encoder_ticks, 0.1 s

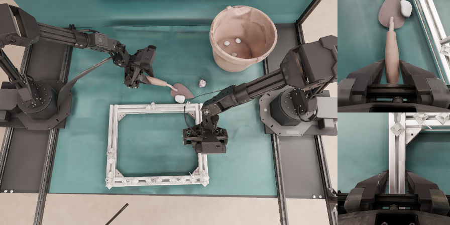R joints 10 16 32 -135 -47 64, -166 -138 22, -52 -2 -85, -4 100 0, 30. L joints 26 10 36 122 -28 -89, 109 63 46, -17 -58 -80, -96 27 1, 27. Camera -302 -6 895, 31 -1 -95, 2 -100 1
2164,2233,2414,516,1508,2781,30,2343,2161,2455,3433,1735,1033,27

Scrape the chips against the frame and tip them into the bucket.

2164,2233,2414,516,1508,2781,0,2308,2149,2462,3429,1749,1026,24
